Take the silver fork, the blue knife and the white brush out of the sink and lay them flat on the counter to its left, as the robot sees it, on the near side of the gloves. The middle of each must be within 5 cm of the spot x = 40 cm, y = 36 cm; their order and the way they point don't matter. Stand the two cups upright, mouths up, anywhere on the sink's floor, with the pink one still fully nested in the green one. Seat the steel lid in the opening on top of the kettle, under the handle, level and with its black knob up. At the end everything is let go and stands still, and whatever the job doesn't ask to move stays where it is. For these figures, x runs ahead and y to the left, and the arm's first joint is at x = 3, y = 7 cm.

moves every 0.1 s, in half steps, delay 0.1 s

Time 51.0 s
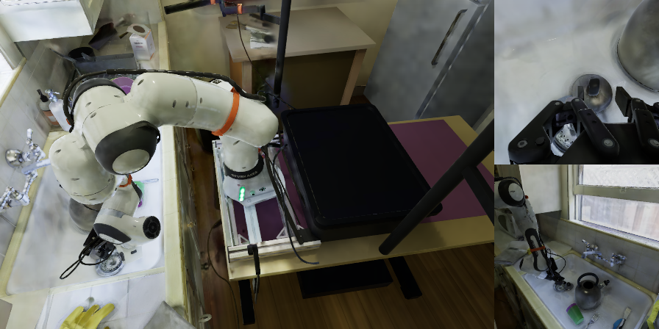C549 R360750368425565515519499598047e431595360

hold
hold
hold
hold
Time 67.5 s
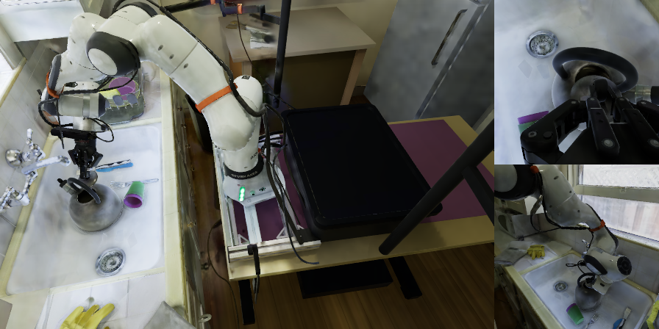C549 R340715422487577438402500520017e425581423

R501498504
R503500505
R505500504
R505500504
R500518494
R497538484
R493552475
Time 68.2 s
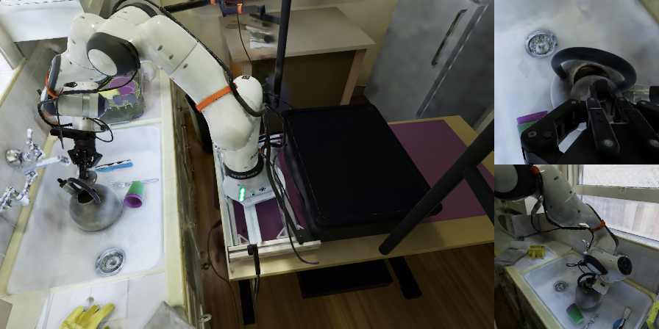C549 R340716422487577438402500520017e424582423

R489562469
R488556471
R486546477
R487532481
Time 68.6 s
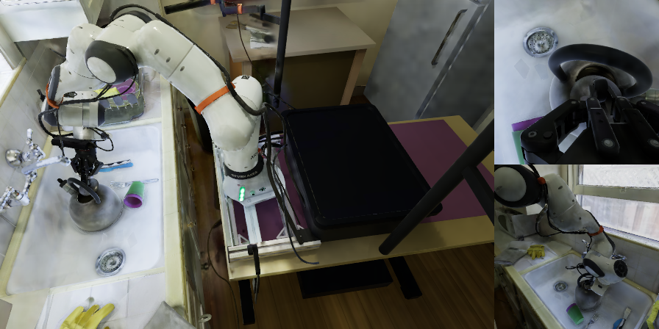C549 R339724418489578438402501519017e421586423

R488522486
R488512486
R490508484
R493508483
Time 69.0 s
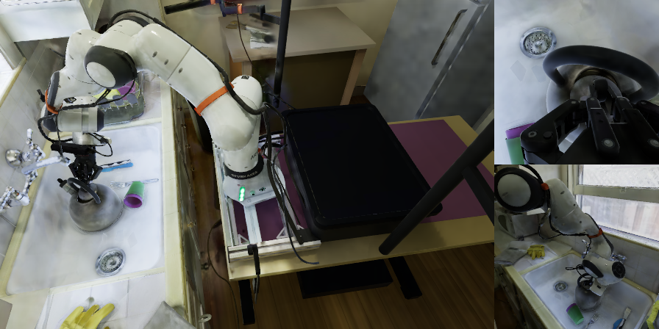C549 R338727415489578438402501519017e420589422

R493508481
R493508481
R493506481
R494508486497502501490
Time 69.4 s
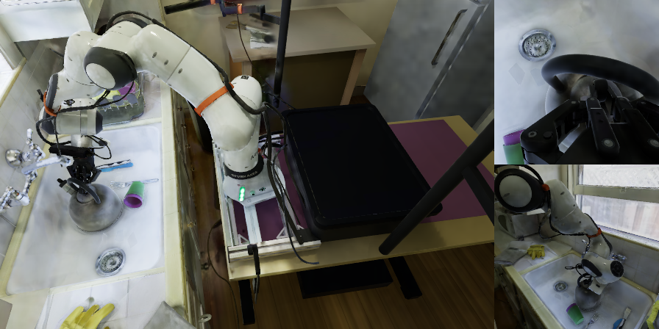C549 R338727412489578438402501519017e420589421

R495510488493502502490
R496512492489502503490
R499514496486500504490
R501516498482500505490
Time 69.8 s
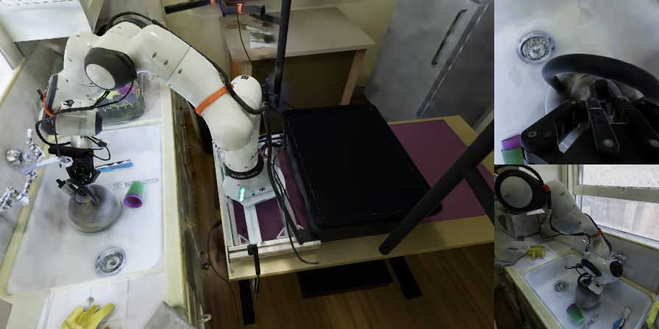C549 R337727411488577437402501520017e419589421

R503518499481498507490
R501518498484498505490
R503518499490496505490
R502516501494496505490
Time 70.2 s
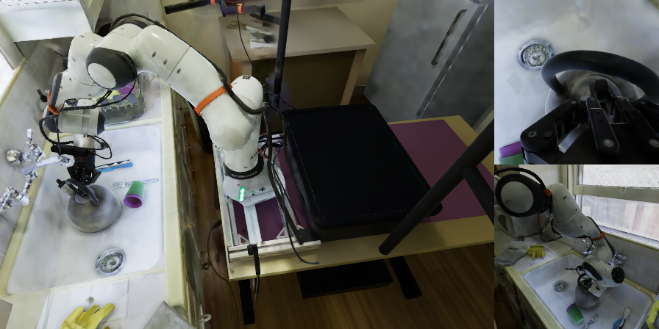C549 R337728411486572432402502522017e419591424

R504514501496496505490
R504514501
R506514502
R506514502
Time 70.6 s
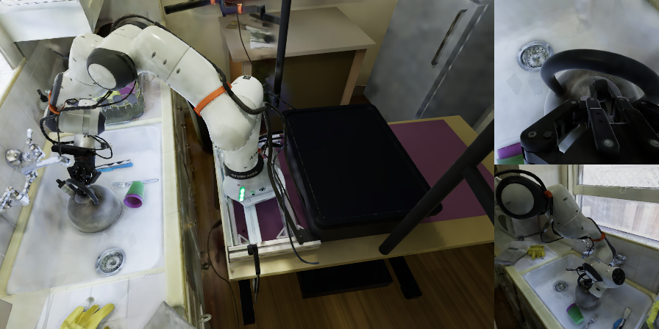C549 R336728411486571431402502521017e419592425

R506514502
R504514499
R504514499
R503514497
R503514497
R502514494
R502514494
R504514495
R504514495
R504514495
R504514495
R504514495
R504514495
R504514495
R504514495
R501506496499498502514
R500500500500500500512
R500500500500500500512
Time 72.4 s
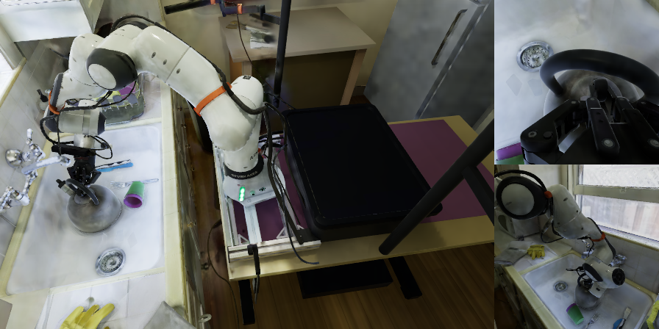C549 R336728411486571431402501521020e419592425

R500500500500500500505
hold
hold
hold
R501490509500500500511
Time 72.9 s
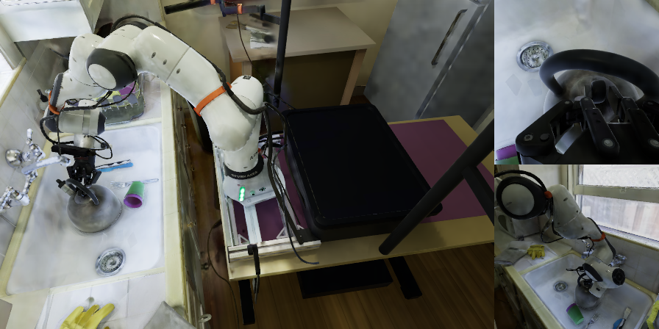C549 R336728411486571431402501521029e419592425

R503482516500500500511
R507474525500500500521
R509466530500500500512
R513448544501502498511
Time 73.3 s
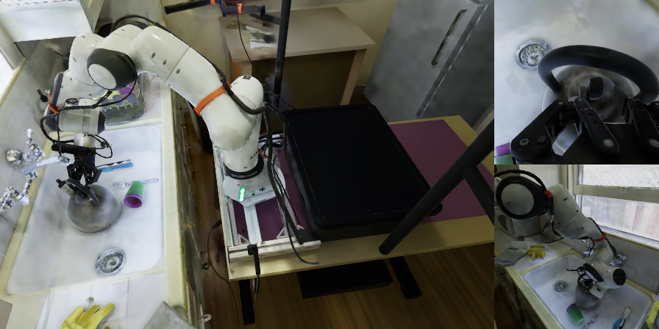C549 R336728413485572432402501522045e419592425

R516432555499504496500
R511438566505516491500
R507448569511528487500
R504472566516536482500
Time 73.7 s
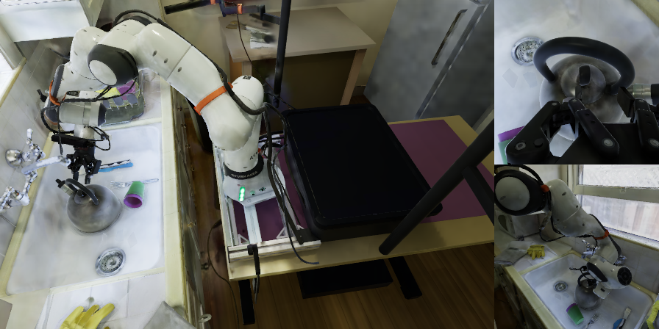C549 R334722421482573434404501528052e421590426

R501492563521542481500
R496512566524544483500
R491524568524544483500
R494518551519534487500
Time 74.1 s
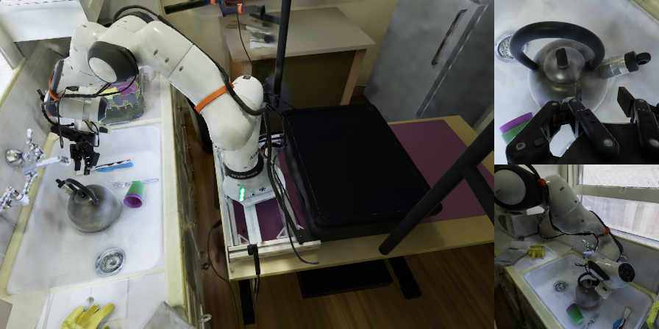C549 R331722432475580446412505547052e421588425

R489526555516532488500
R484536564518532489500
R482538564516530490500
R472546569518532491500
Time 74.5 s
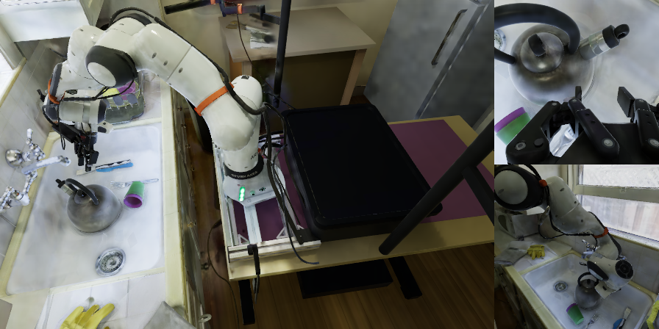C549 R329725441472586457422506562052e420589423

R466550573518534491500
R465548571517532493500
R462552574519532491500
R459554577521534492500
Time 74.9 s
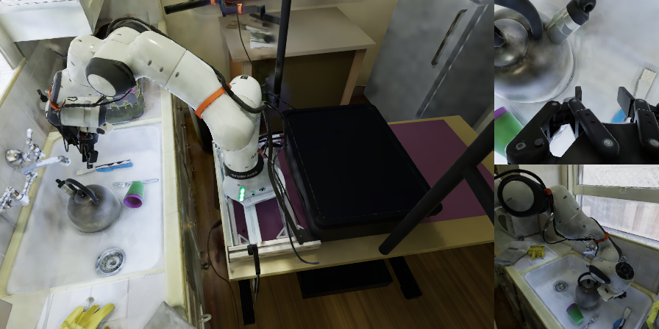C549 R325732451470590468433504574052e417595422

R462548568519530493500
R461552570521534492500
R461554570522536490500
R467544557519528493500
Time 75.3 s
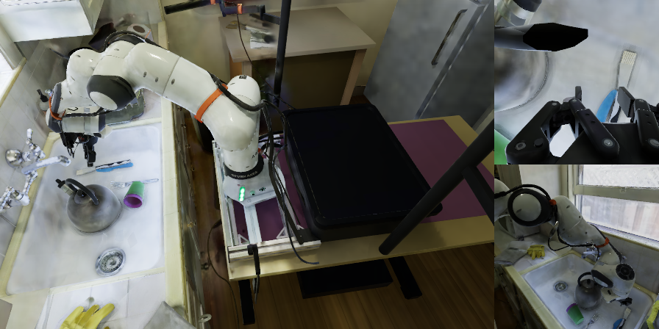C549 R321738460469593481448500585052e414603420

R467546550521528494500
R469544545521528494500
R474538542519528493500
R477538533516520497500
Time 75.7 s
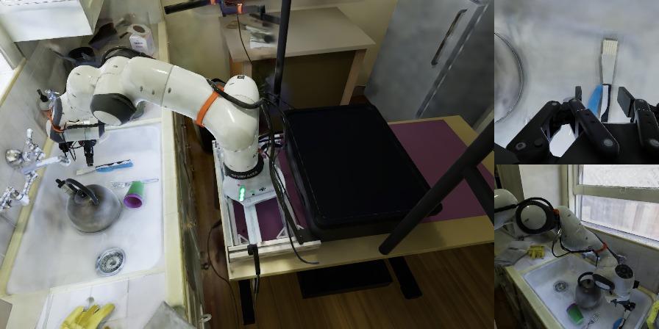C549 R317744466470595493463495593052e412613417

R479536527513512498500
R482532524509506499500
R486526523509504499500
R487522521507502498500
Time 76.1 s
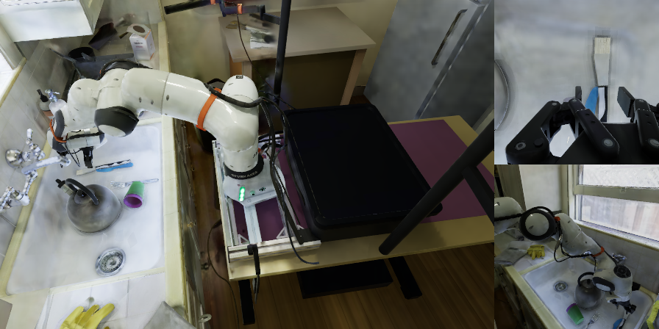C549 R314749468471596499470492595052e411620415

R490520520507502498500
R490520518507502498500
R490520518507502498500
R493514517507500498500
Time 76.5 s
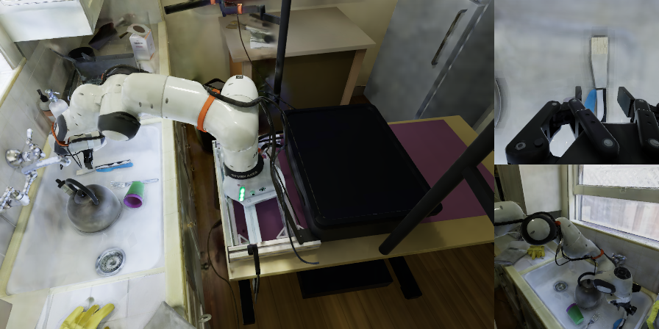C549 R313752469472596501472491596052e411624416

R493508515
R496504513
R498500512
R498500512
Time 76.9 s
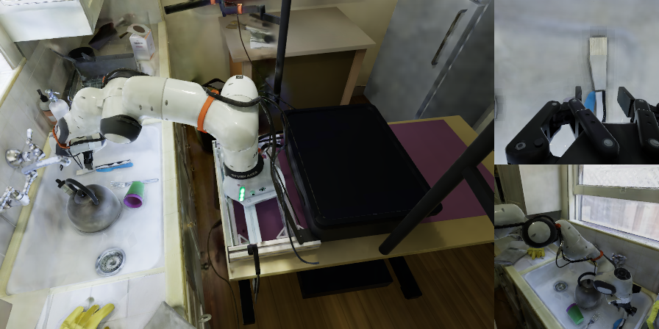C549 R312754469472596502472490596052e411626416

R501500511
R501500511
R503500511
R501500511
R501500511
R503500511
R503500511
R503500511
R503500511
R503500511
R501500509
R500500506
